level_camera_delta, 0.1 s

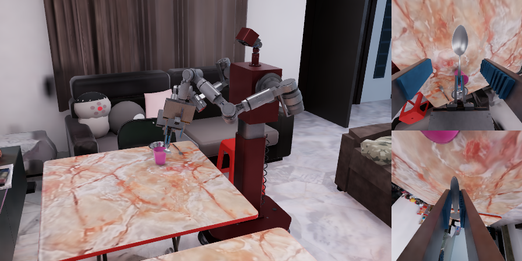R -150 683 1693, -14 79 -59, 97 23 9, 11. L -111 600 1604, -25 97 0, -96 -25 -8, 74. Camera 834, 0 34 94, 100 0 0

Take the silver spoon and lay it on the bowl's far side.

R500500500500500500489 L501497498500500500501
